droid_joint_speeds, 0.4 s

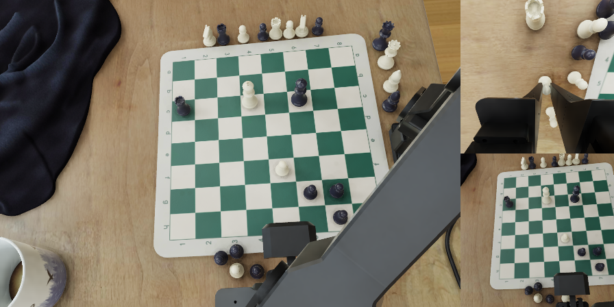R joints 48 100 61 -50 0 47, 195 219 33, 0 0 -100, 3 -100 0, 9. Camera 221 204 563, 9 -35 -93, -99 1 -10

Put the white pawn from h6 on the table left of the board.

[0.01, 0.01, 0.01, -0.01, 0.02, 0.01, 0.71]
